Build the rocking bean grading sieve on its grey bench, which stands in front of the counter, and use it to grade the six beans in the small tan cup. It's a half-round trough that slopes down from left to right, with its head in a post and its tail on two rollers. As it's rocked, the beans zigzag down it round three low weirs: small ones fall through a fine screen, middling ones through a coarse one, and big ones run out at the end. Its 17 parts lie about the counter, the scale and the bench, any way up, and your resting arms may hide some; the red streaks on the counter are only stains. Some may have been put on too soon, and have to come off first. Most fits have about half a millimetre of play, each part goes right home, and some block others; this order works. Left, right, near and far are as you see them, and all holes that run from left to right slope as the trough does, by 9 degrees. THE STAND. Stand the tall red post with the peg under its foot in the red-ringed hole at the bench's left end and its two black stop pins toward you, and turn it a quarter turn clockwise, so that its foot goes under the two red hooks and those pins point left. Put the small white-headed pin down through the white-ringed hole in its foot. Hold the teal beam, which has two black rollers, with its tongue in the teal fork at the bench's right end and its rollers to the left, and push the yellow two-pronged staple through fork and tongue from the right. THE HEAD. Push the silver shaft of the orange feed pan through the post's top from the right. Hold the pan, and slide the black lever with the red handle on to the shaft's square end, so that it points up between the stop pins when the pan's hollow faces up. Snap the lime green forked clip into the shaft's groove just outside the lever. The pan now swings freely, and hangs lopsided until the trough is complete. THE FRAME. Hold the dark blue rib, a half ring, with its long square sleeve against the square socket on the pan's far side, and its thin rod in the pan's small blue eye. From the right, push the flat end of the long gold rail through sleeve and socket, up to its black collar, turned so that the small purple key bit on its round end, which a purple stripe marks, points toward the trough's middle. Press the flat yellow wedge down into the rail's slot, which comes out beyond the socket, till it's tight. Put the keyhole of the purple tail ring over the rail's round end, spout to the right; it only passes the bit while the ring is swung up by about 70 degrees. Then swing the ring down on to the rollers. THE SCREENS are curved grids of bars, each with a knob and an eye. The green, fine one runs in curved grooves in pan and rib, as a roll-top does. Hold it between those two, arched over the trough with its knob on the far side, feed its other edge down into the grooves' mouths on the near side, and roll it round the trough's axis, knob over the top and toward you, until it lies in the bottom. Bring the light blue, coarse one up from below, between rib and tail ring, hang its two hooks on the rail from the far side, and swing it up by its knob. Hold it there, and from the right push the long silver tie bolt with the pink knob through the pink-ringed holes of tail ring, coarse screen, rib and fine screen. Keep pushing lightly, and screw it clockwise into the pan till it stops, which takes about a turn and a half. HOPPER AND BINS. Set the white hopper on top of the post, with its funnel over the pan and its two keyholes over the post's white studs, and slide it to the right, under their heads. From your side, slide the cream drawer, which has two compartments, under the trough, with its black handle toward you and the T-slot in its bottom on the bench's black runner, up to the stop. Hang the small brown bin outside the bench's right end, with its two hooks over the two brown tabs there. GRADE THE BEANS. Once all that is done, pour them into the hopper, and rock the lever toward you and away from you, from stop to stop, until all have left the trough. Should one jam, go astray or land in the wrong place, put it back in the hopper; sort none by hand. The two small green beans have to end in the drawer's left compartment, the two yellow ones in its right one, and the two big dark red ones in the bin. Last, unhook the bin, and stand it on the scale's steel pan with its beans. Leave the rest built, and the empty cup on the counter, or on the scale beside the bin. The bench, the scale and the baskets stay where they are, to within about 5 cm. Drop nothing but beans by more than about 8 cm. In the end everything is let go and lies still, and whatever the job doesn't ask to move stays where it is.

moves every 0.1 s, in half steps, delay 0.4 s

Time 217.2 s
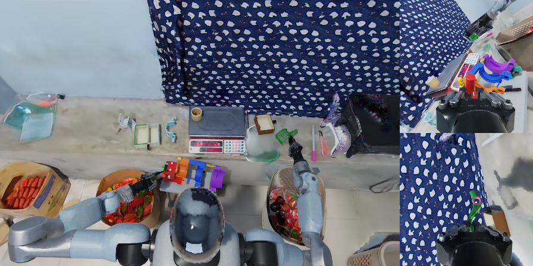C558 R631795439503513599477597488009e616776273 L456796382575528560532564431024e360712286

R479382524504506499491e493506546
R485426516e488510535
R493460507
R503490500
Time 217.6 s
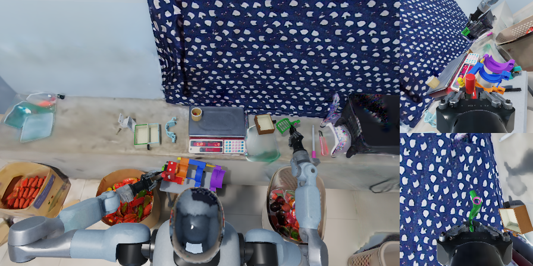C558 R628775444509513599477597489009e615778277 L456796382575528560532564431024e360712286

R501492499
R501492499
R501494499
hold
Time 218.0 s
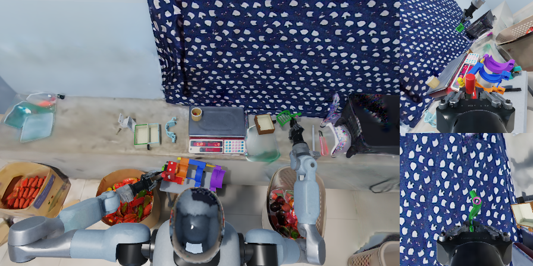C558 R625764447511512599478597490009e614779283 L456796382575528560532564431024e360712286

hold
hold
hold
R509466516496498496491
R517432531491498492491
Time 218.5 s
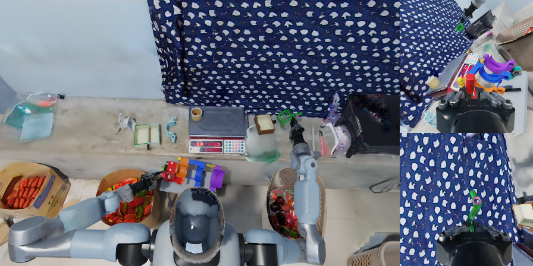C558 R625763447511512599477597491009e615778284 L456796382575528560532564431024e360712286

R528404540492500491491
R525410540491498492491e513464580
R525416540491498492491e505464584
R525410540492500494491
R517448525
R508480509
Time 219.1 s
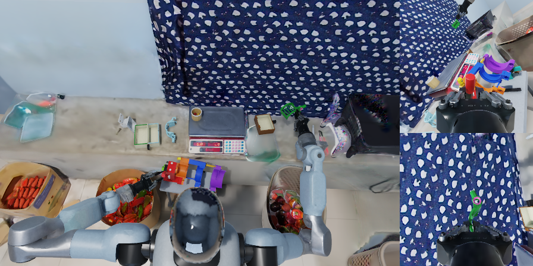C558 R629751452510518598483597484009e619771293 L456796382575528560532564431024e360712286

R501508501
R501504501
R501504501
R501504501
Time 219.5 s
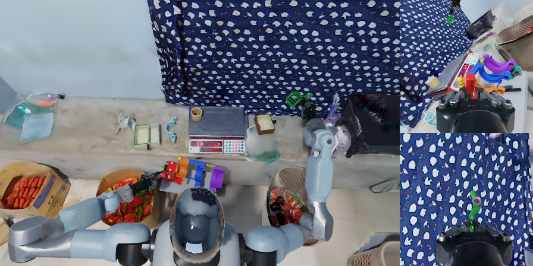C558 R632737458511522597486597480009e621764305 L456796382575528560532564431024e360712286

hold
hold
hold
hold
